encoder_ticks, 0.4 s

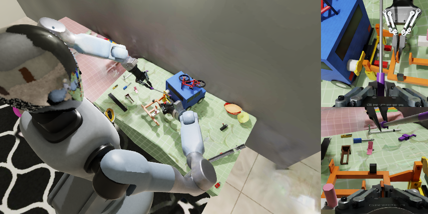R joints -15 58 -42 73 37 -5 -37, 503 73 85, 14 85 -51, 98 -18 -2, 6. L joints -34 -35 95 -87 -48 -3 34, 526 168 154, 22 -60 -77, -97 -7 -22, 13. Camera -15 -393 1122, 41 36 -84, 67 -75 0
1877,2710,1571,2874,2472,1988,1626,6,1657,1654,3134,1062,1504,2016,2430,13

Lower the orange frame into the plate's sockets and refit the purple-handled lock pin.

1869,2723,1566,2846,2466,2010,1625,0,1657,1654,3134,1062,1504,2016,2430,0
